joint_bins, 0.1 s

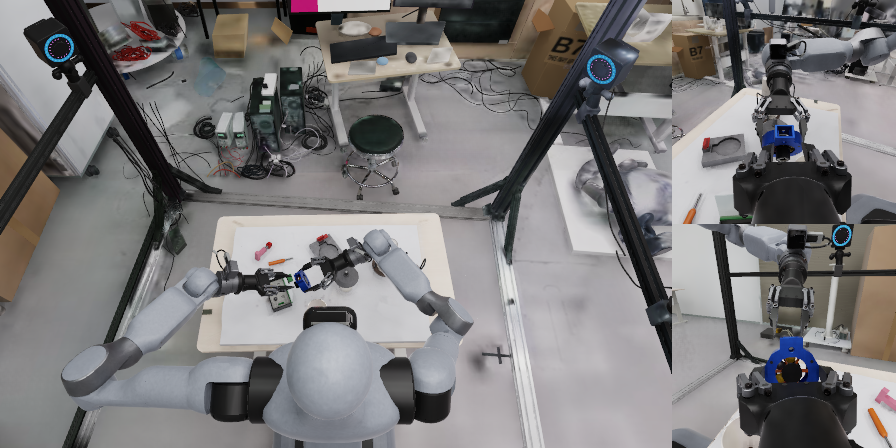R joints -19 67 -22 71 28 0 -80, 411 106 195, -34 90 -28, 93 36 1, 76. L joints 42 -9 12 -110 -56 6 41, 393 144 235, 23 -84 -49, -95 -31 8, 43. Camera -157 -11 1459, 54 0 -84, -1 -100 0

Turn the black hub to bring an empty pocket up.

128 128 128 128 128 128 128 100 121 113 131 146 129 138 149 131
